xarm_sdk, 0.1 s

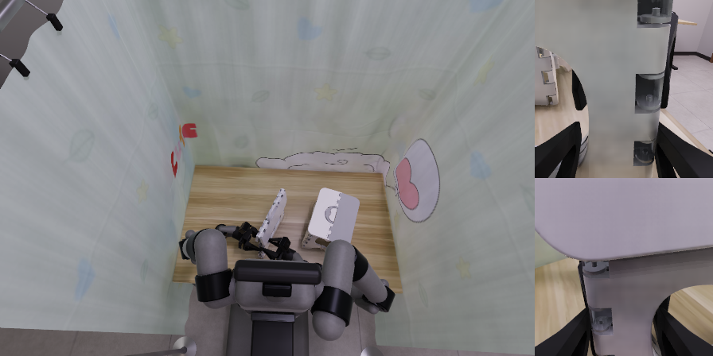R 237 39 122, 39 92 -7, 91 -39 -15, 45. L 242 53 92, -39 -92 -1, -91 38 13, 48. Camera -119 22 1350, 49 2 -87, 5 -100 1
right.set_servo_cartesian([237.0, 38.8, 121.6, -113.7, -80.6, 0.6])
right.set_gripper_position(428)
left.set_servo_cartesian([242.1, 52.7, 92.3, 95.0, -82.7, -27.8])
left.set_gripper_position(452)

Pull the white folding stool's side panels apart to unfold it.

right.set_servo_cartesian([237.6, 42.0, 123.8, -112.3, -80.8, -0.7])
right.set_gripper_position(404)
left.set_servo_cartesian([242.2, 52.8, 92.3, 95.1, -82.7, -27.9])
left.set_gripper_position(36)
